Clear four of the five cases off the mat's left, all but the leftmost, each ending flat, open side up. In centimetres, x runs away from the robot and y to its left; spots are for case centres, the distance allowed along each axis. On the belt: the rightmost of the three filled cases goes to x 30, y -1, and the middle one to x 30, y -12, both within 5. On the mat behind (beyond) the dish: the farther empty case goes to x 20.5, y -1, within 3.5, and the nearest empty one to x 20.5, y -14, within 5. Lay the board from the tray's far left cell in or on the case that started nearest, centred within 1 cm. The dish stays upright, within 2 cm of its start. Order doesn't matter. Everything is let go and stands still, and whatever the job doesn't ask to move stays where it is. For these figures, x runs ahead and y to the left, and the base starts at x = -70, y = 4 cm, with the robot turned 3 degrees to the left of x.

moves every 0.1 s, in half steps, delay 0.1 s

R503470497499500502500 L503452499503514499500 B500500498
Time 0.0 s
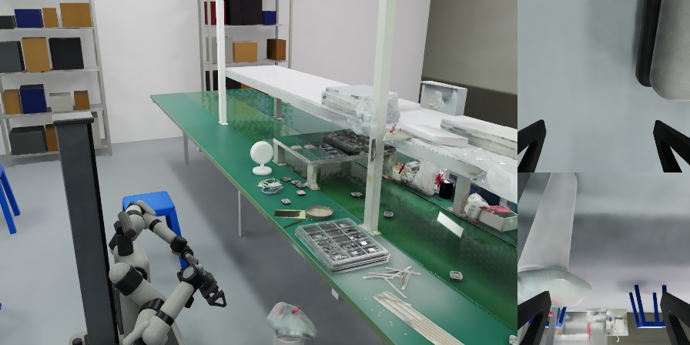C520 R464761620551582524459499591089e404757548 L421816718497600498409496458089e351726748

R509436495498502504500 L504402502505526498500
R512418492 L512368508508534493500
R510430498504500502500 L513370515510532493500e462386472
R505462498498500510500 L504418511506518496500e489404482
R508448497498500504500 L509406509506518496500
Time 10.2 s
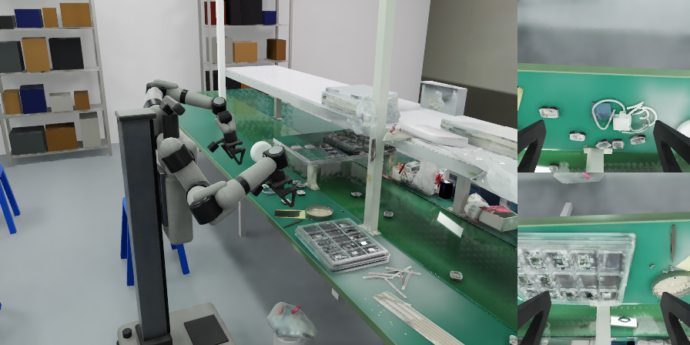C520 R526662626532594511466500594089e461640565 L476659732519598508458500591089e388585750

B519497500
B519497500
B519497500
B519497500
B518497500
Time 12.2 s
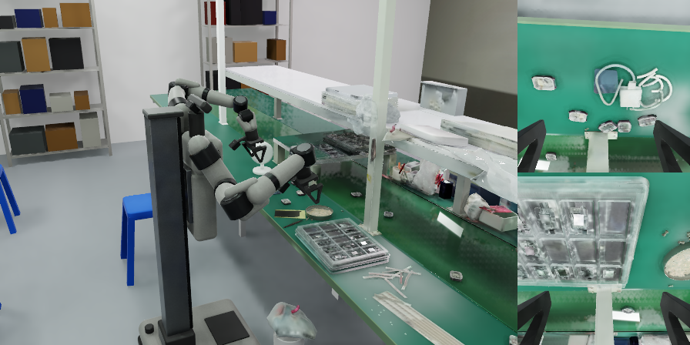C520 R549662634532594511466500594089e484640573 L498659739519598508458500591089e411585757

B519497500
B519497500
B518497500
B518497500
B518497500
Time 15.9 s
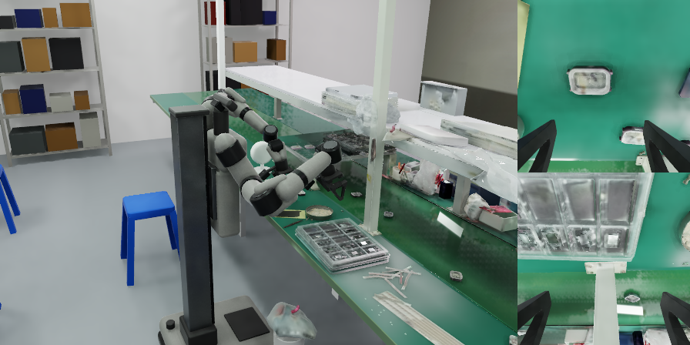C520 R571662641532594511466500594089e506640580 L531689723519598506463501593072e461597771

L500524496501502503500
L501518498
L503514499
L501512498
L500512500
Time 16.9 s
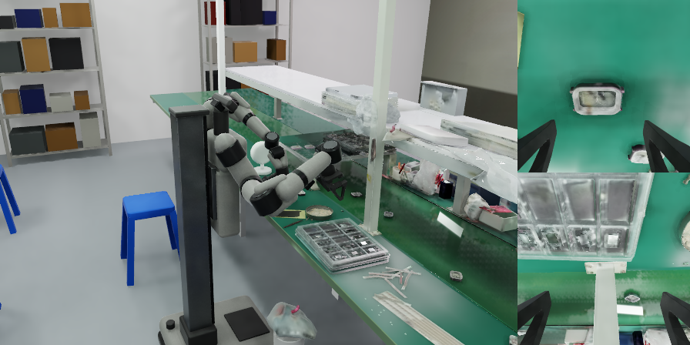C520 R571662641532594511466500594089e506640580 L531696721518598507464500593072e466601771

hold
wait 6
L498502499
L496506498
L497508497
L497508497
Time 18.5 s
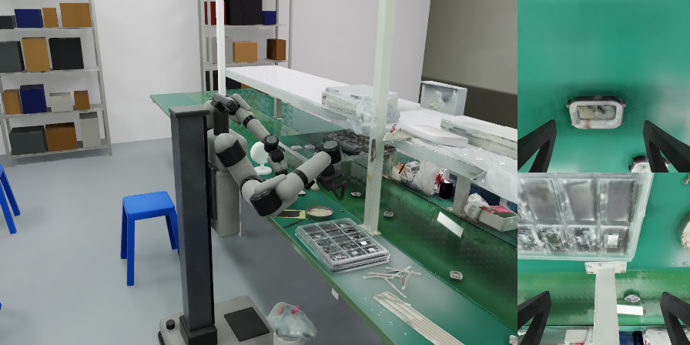C520 R571662641532594511466500594089e506640580 L531700720518598508464500593072e467603771

L501508498
L500508500
L498508499
L500508500
L501506498
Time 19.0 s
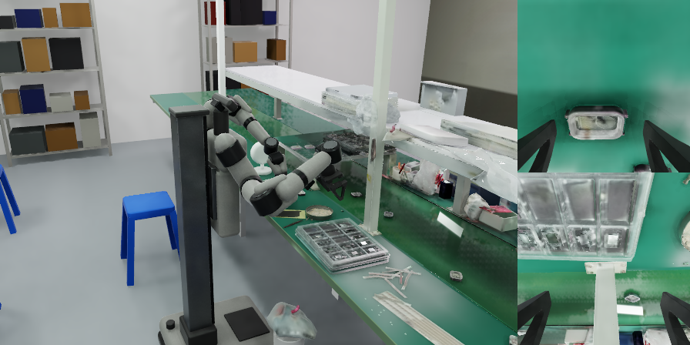C520 R571662641532594511466500594089e506640580 L530702720518598508463499593072e468605771

L502504496
L500504496
L501504498
L501504498
L501504498
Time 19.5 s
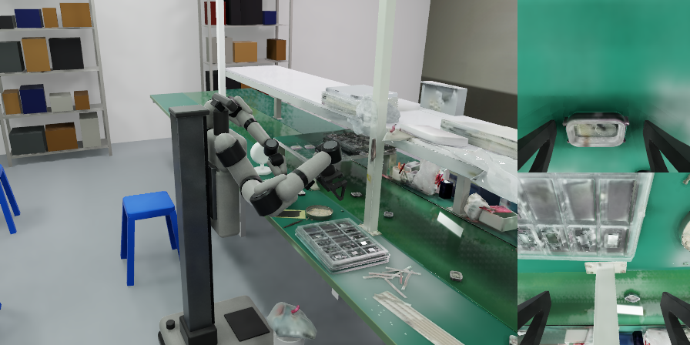C520 R571662641532594511466500594089e506640580 L530704720518598508463499593072e469606772

L501504498
L500500500
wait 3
L500498500
L500496500
hold
L500496500
L499496497
L501496498
hold
hold
L500498500500500500467
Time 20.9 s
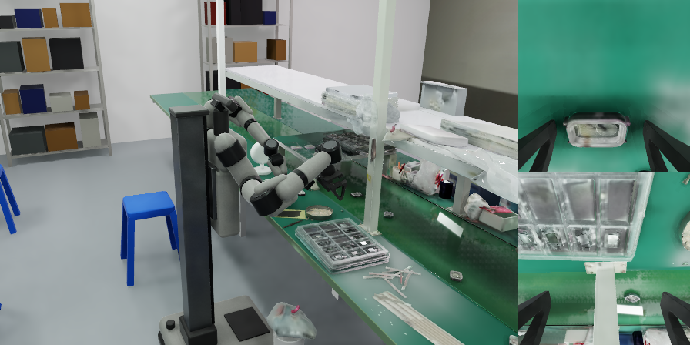C520 R571662641532594511466500594089e506640580 L531704720518598508463499593071e469606772

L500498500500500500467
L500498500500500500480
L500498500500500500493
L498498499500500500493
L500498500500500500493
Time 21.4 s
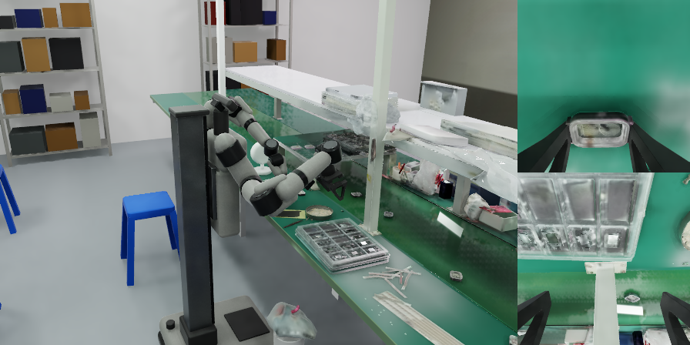C520 R571662641532594511466500594089e506640580 L531704720518598508463499593046e469605771

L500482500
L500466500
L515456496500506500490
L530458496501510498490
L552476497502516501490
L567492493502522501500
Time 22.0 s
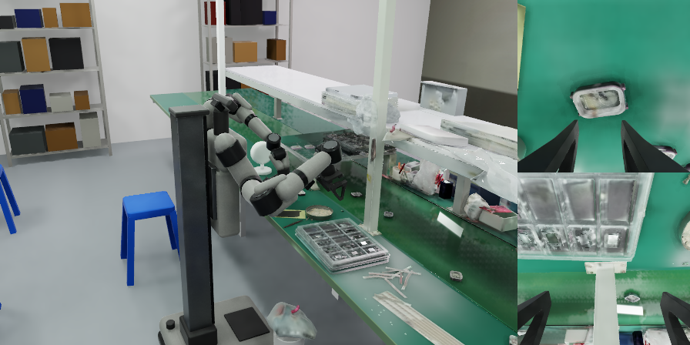C520 R571662641532594511466500594089e506640580 L535697720519598506468500595034e469603771

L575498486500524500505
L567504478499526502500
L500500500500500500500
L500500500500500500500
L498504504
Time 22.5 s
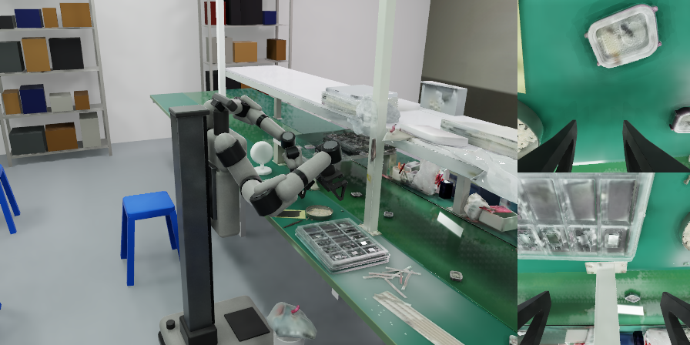C520 R571662640532594511466500594089e506640580 L546696718519598504481500598037e479605768

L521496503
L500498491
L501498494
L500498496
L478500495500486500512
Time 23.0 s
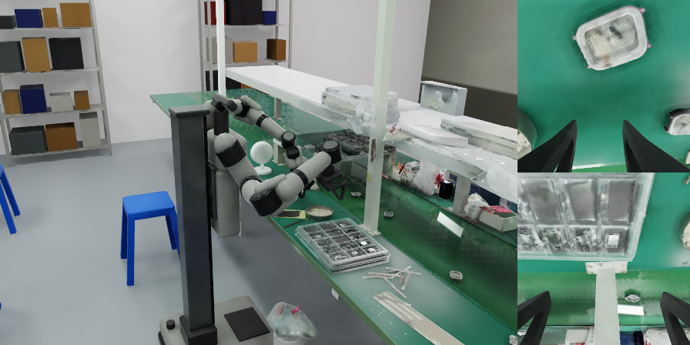C520 R571662640532594511466500594089e506640580 L547696720519598504481499598037e478605768

L457504493500472500512
L444508498501468503519
L457504507502472501513
L469498506501476498508
L480500504500486500500
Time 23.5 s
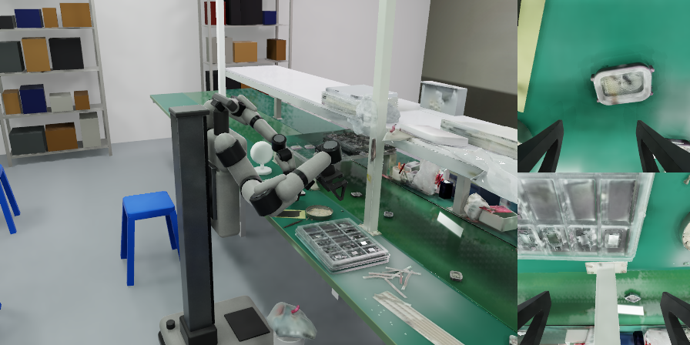C520 R571662640532594511466500594089e506640580 L539697717519598507462501593060e474605770

L482500505501488503512
L480500504502486501512
L477502503502488501507
L483502503501490503500
L489500506502490501500
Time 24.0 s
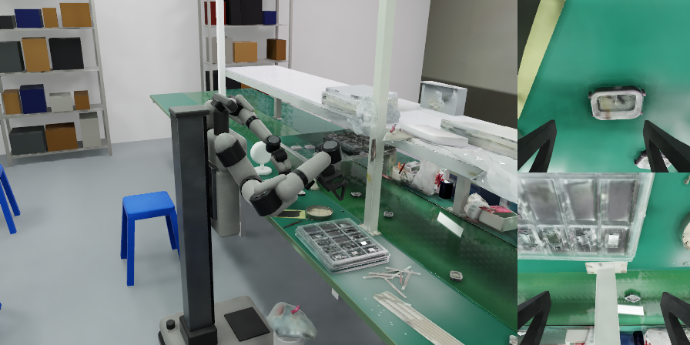C520 R571662640532594511466500594089e506640580 L535698717518598509452501588072e471604771

L485500504502492501500
L483502503501492503500
L489500506502492501500
L491500505502494501500
L491500505
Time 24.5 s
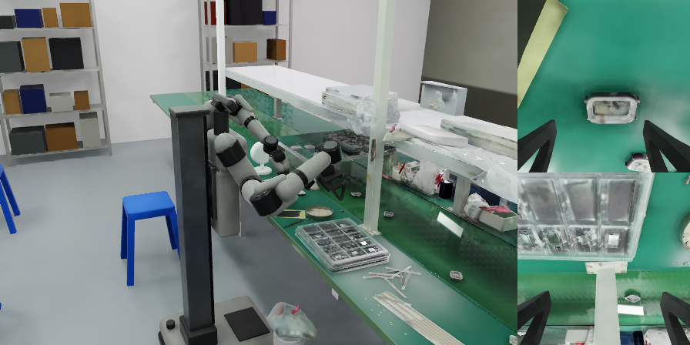C520 R571662640532594511466500594089e506640580 L532698717518598510448501585072e470604771

L498500505
L496500505
L496500505
L496500505
L500498504
hold
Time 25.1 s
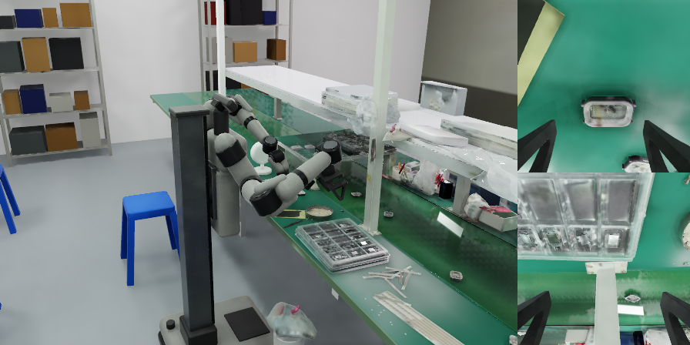C520 R571662640532594511466500594089e506640580 L532698717517598511447500585072e470604771

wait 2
L501508507
L502514510
L501518512
L503512508
L504510502
L506510501
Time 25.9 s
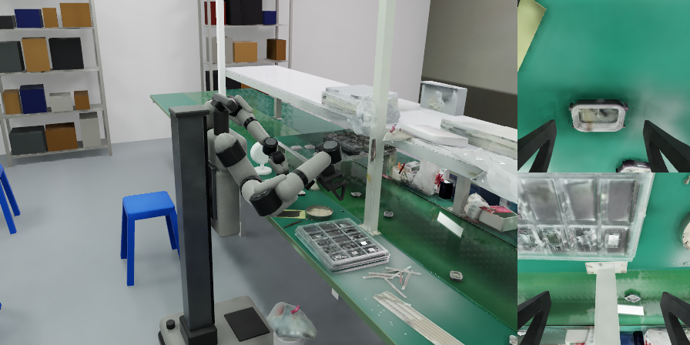C520 R571662640532594511466500594089e506640580 L532700719517598512446499584072e470605771

L504512500
L505512498
L504512495
L505512498
L503510497
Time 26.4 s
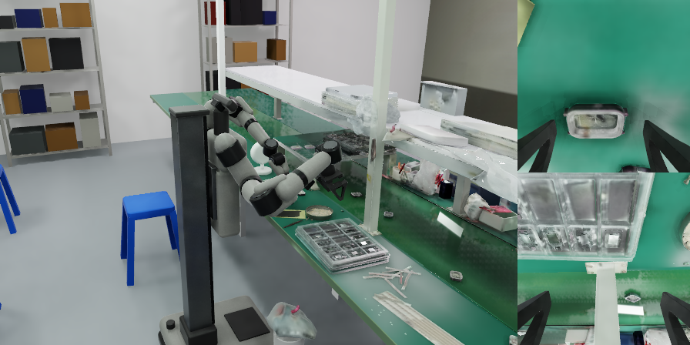C520 R571662640532594511466500594089e506640580 L532703720516598512446499584072e470606771

L503506497
L502502495
L504500495
L504500495
L503502497
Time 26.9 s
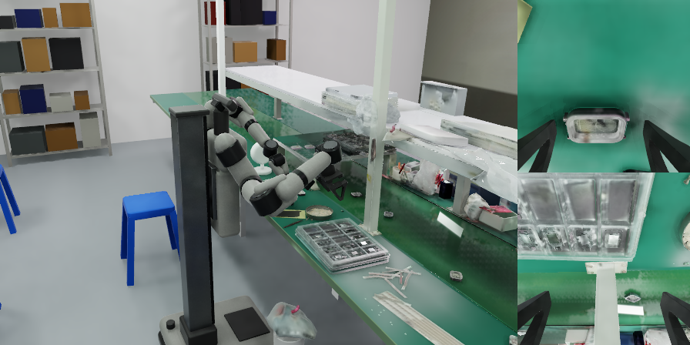C520 R571662640532594511466500594089e506640580 L532703720516598512446499584072e471607771

hold
hold
hold
hold
L500498500500500500467
L500498500500500500467
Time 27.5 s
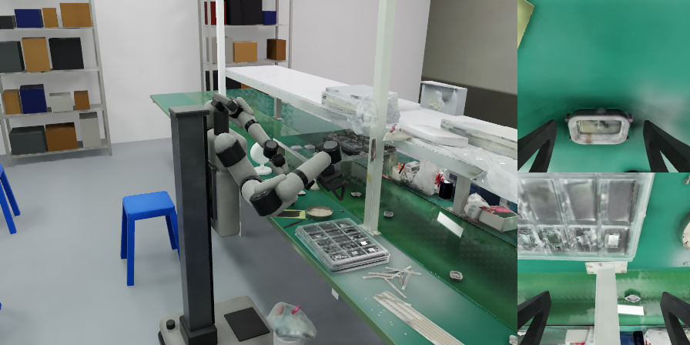C520 R571662640532594511466500594089e506640580 L532704720517598511447499585065e471607771

L500498500500500500480
L500498500500500500493
L500498500500500500493
L500498500500500500493
L500482500
L500464500
L514456498500506500490
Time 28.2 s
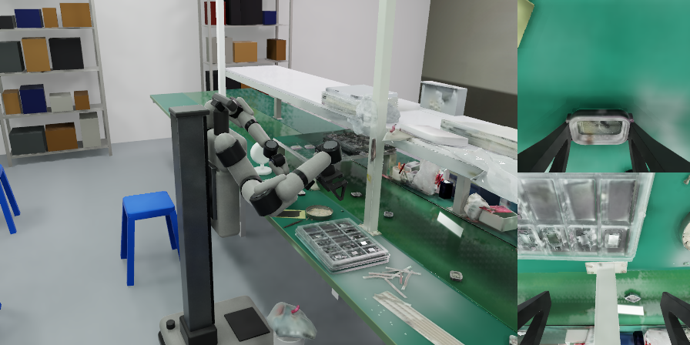C520 R571662640532594511466500594089e506640580 L532703720517598511447500585046e471607771

L530458496500512500490
L550478496499520502490
L565492492501528503490
L558498489499524502490
L555500481497526501490
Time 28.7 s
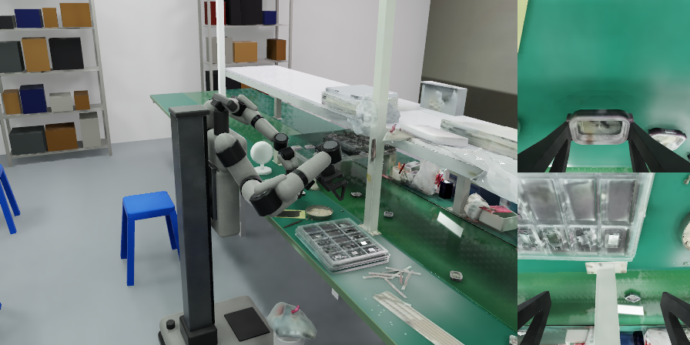C520 R571662640532594511466500594089e506640580 L544696720519598509460499592046e476605769

L562500484499530502490
L560496488501524498490
L558496483498524499490
L563500483497530501490
L562498489498524499490
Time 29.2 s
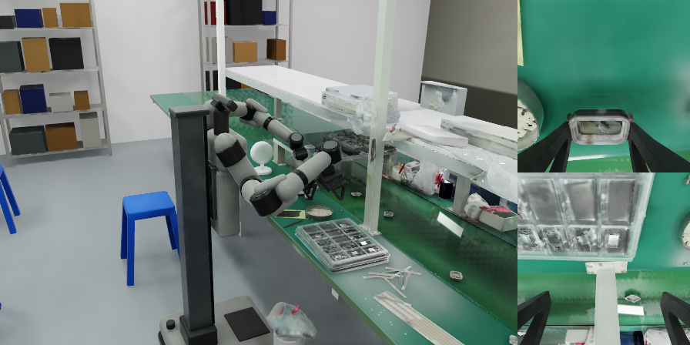C520 R571662640532594511466500594089e506640580 L558697717520598504482500598046e487609764

L556498479500526500490
L560500475500532500490
L554496478498524499490
L548498467497526501490
L552500458499532502490
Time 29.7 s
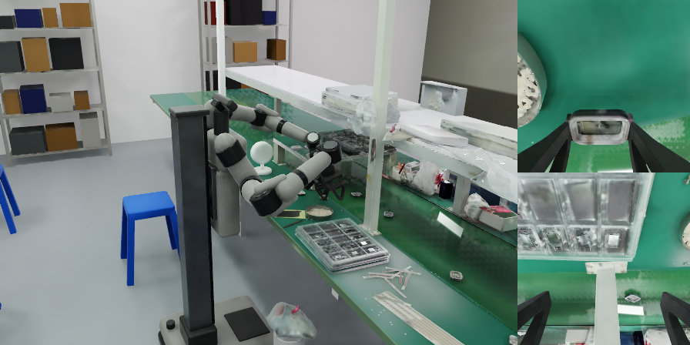C520 R571662640532594511466500594089e506640580 L573696714521598499504500600046e498614756

L542498462500524500490
L530498448497526501490
L536500441497530501490
L531498452499522502490
L520498437499524502490
